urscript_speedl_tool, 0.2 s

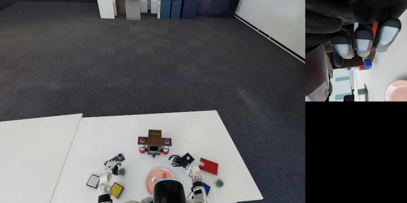R 145 1027 430, -95 -16 -29, 32 -27 -91, 33, tips -13 -75 125, -14 -120 124, -1 -82 78, 13 -84 73, 29 -89 66. L -189 1069 393, 51 86 3, -5 0 100, 49, tips 17 58 136, 16 121 134, 20 80 82, 32 83 74, 44 86 63. Camera 1125, 2 73 68, 100 -3 0

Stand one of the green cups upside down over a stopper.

speedl(in_tool([0.000, 0.000, 0.000, 0.00, 0.00, 0.00]), a=5) # right
rq_move(145) # right
set_thumb([0.000, 0.000, 0.000]) # right
set_index([0.000, 0.000, 0.000]) # right
set_middle([0.000, 0.000, 0.000]) # right
set_ring([0.000, 0.000, 0.000]) # right
set_little([0.000, 0.000, 0.000]) # right
speedl(in_tool([0.000, 0.000, 0.000, 0.00, 0.00, 0.00]), a=5) # left
rq_move(94) # left
set_thumb([0.000, 0.000, 0.000]) # left
set_index([0.000, 0.000, 0.000]) # left
set_middle([0.000, 0.000, 0.000]) # left
set_ring([0.000, 0.000, 0.000]) # left
set_little([0.000, 0.000, 0.000]) # left
